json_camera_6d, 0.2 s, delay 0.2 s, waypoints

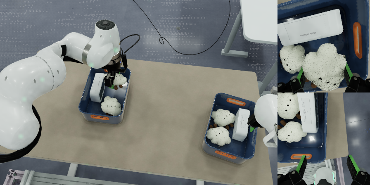R 474 156 968, 0 56 83, 94 29 -19, 89. L -114 -55 1203, -1 56 83, 31 -78 54, 78. Camera 1064, 0 -56 -83
{"right": {"position": [0.474, 0.156, 0.968], "rotation": [0.347, -0.779, 0.523, 0.938, 0.289, -0.192], "gripper": 0.089}, "left": {"position": [-0.114, -0.055, 1.203], "rotation": [-0.950, -0.261, 0.171, 0.312, -0.785, 0.535], "gripper": 0.078}}

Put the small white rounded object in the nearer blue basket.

{"right": {"position": [0.475, 0.156, 0.968], "rotation": [0.335, -0.781, 0.527, 0.942, 0.279, -0.185], "gripper": 0.089}, "left": {"position": [-0.114, -0.016, 1.262], "rotation": [-0.949, -0.261, 0.174, 0.314, -0.788, 0.529], "gripper": 0.038}}
